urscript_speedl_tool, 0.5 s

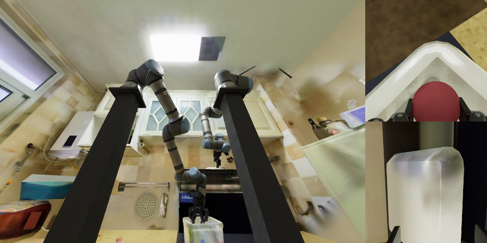R 334 -219 1113, 0 65 76, 0 76 -65, 87. L 88 186 881, -23 91 -35, -83 0 56, 53. Camera 305, 0 -55 83, 100 0 0

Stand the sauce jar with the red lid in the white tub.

speedl(in_tool([0.000, 0.000, 0.000, 0.00, 0.00, 0.00]), a=5) # right
rq_move(0) # right
speedl(in_tool([0.000, -0.001, -0.001, 0.00, 0.00, 0.00]), a=5) # left
rq_move(56) # left
